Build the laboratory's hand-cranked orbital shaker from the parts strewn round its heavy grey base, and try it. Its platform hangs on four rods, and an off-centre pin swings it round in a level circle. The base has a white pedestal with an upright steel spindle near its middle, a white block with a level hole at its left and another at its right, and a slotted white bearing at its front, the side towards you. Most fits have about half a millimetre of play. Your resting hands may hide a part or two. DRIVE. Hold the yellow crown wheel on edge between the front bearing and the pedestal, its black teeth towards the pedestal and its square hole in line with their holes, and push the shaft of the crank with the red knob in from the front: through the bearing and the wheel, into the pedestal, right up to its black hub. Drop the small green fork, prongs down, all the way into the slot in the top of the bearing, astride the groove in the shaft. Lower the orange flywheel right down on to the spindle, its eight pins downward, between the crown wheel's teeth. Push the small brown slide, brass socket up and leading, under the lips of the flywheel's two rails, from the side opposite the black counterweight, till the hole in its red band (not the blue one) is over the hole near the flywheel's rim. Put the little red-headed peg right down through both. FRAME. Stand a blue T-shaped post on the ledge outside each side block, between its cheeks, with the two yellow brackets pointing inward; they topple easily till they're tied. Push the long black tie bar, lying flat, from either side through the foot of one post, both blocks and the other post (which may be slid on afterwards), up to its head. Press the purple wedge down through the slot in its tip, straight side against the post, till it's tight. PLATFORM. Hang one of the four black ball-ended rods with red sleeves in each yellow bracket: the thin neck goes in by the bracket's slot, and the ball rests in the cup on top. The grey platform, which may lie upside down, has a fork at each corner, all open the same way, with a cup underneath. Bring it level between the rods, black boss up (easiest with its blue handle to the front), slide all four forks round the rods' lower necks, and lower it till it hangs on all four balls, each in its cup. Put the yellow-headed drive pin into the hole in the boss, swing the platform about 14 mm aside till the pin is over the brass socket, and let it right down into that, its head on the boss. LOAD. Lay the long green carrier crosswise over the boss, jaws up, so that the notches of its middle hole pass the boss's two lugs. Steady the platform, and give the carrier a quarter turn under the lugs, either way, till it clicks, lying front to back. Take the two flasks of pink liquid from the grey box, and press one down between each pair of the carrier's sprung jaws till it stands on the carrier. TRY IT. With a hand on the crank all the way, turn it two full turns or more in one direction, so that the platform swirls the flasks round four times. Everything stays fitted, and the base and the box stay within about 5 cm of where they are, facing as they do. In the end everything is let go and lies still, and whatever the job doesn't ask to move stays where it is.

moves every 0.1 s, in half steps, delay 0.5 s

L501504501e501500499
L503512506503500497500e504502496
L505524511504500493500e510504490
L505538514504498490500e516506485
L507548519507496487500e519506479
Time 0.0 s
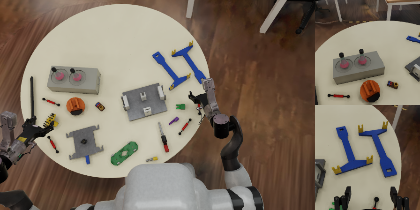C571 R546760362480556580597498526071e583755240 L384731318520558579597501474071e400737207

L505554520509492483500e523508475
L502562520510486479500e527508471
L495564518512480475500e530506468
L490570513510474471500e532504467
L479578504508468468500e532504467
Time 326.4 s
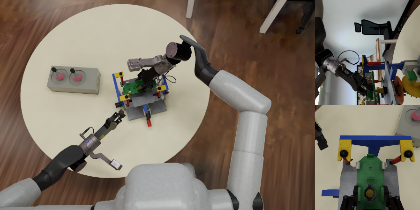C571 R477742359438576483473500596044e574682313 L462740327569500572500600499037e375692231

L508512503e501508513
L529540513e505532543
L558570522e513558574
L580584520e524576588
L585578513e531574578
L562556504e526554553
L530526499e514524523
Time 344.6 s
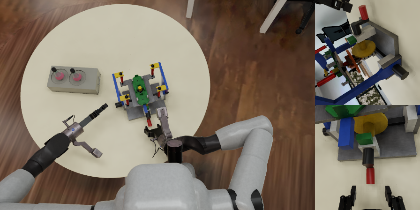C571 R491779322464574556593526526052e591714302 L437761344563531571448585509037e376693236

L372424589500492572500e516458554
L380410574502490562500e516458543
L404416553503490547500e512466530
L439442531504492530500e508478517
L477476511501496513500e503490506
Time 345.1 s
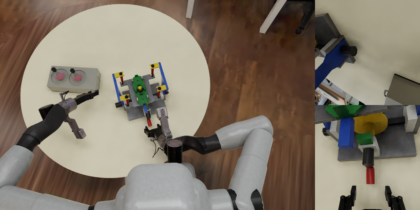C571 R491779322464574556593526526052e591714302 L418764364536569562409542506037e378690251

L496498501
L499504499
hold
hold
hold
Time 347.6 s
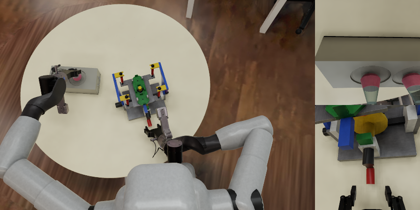C571 R491779322464574556593526526052e591714302 L394761389501577564400500501020e387686272

L499466501
L501464501
L503462503
L503462503
L501462504
L501464504
L503476503
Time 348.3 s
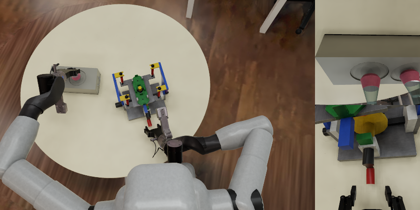C571 R491779322464574556593526526052e591714302 L394757389501577563400500501020e387685271

L501486501
L501494501
L501494501
L501494501
L501494501
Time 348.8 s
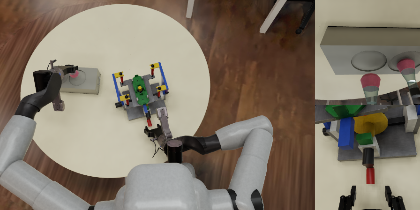C571 R491779322464574556593526526052e591714302 L394751389501577564400500501021e387683270

L501494501
L501496501
L501496501
L501496501
L501496501
L501496501
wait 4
L532488508501504499490e506492506
L618460522506520494490e518472522
L722428526509538492490e537442539
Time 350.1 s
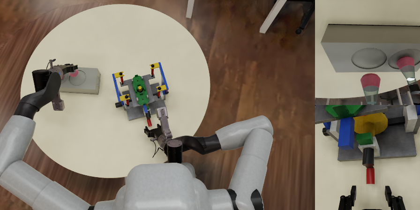C571 R491779322464574556593526526052e591714302 L394750389501577564400500501021e387681271

L790408504509550492490e556412546
L795412463504554499490e570390541
L753436426501548507490e577382526
L687466409498536513490e575388509
L616488416495524515490e565408496
L555498445496512513490e544440494
L515500480500504506490e518474496
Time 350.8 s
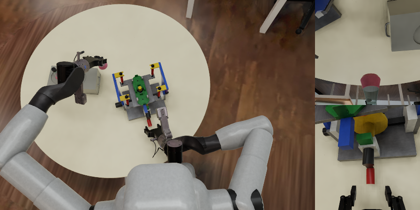C571 R491779322464574556593526526052e591714302 L440736391523573564404507527021e394670277

hold
L496504501
hold
hold
L499508501
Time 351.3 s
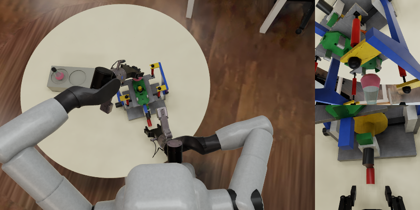C571 R491779322464574556593526526052e591714302 L475729374532577555412502548021e409649279

L499514501
L499516499
L499518499e480534508
L500516500e477540511
L503516497
L501510499
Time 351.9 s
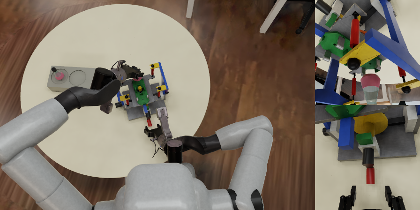C571 R491779322464574556593526526052e591714302 L475729374532576556413502548021e409649279

L500510500
L499510501
L500512500e490522507
L500514500e490524507
L500512497
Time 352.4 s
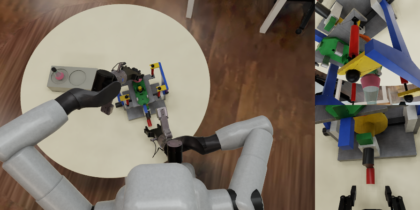C571 R491779322464574556593526526052e591714302 L475733373532577556413501548021e406654280

L499512499
L499512499
L499514499
L500514500
L500514500
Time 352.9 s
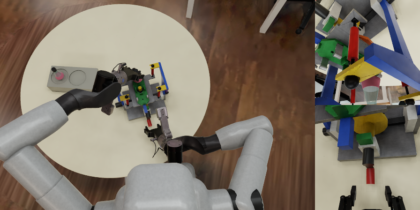C571 R491779322464574556593526526052e591714302 L475734374532576556413501548021e405656281

L499514499
L499512499
L500508500e496514504
L499506501e496512504
hold
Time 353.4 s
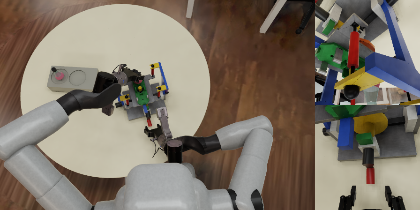C571 R491779322464574556593526526052e591714302 L475736373532577556413502548021e404657281

hold
hold
L500500500500500500518
L501500499500500500518
L501500499500500500515
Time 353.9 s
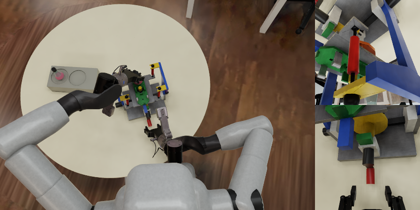C571 R491779322464574556593526526052e591714302 L475738373532577556413501549021e404659282

hold
hold
hold
R519496540507504499500e514488497
R572476639527508493500e550454491
R651444743547516483500e587418475
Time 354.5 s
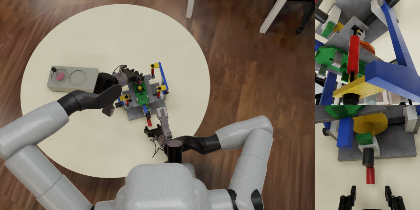C571 R491779322464574556593526526052e592713302 L475738373532577556413501548036e404659282

R622454676533516485500e561440480
R649430676534518484500e561438469
R676410680537516481500e570432455
R647430636526518486500e552452464
R585458565511510492500e527474477
R538482528504502496500e513490488
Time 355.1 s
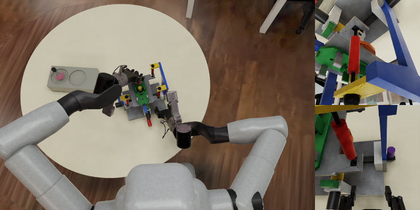C571 R510771354473562574596513523052e602703298 L475738373532577556413501549036e404659282

R526488519
R506498503
R506498503
R506498503
R504500501
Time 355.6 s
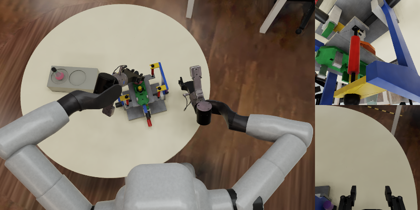C571 R535758378484551584598501518052e611694293 L475738373532577556413501549036e404659282

R504500501
R503498503
R504500501
R504500501
R504500501
R504500501
R504500501
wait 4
L499482501e499492496
L499448501e499480487
L500434503e499476484
L500456506e500484492
L500486503
hold
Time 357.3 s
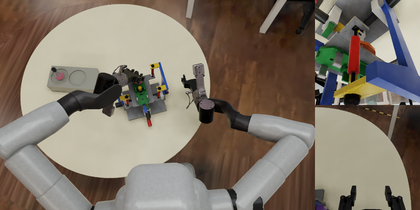C571 R537758380485550585598500517052e612693291 L475738373532577555413502548036e404658281

hold
hold
L449502527501486499500e486510494
L312518578503454494500e454536475
L137552602503416494500e419566450
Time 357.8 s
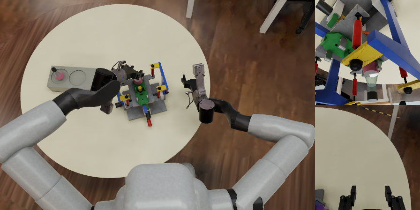C571 R537758380485550585598500517052e612693291 L476729373532577556413502549036e403657279

L224548560499438499500e441548462
L189570505496434501500e443552452
L141584462496424504500e440558438
L217572456494442506500e456544451
L355548456494470503500e479524473
L444514485500488500500e493510490
L463510488499492501500
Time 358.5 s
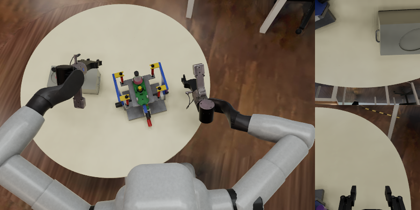C571 R537758380485550585598500517052e612693291 L422736388508575566400504507036e392665272

hold
hold
hold
hold
L496510507e503504509
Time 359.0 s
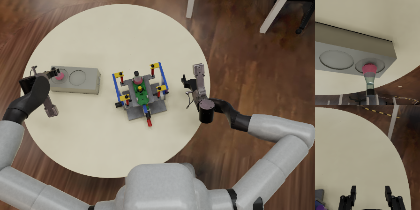C571 R537758380485550585598500517052e612693291 L374748380483577562404501472036e385673264

L488530522e515512530
L482552539499498499500e527522551
L482564548e536532563
L488564545e537536559
L497546531501500501500e526528539
L500522514e511514514
L497506503
hold
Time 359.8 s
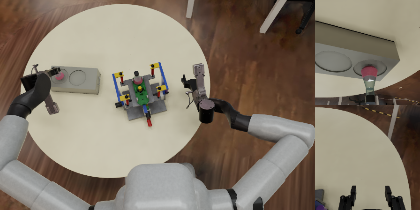C571 R537758380485550585598500517052e612693291 L371756387483577561404501472036e388676271

hold
hold
hold
L500500500500500500464
L500500500500500500464
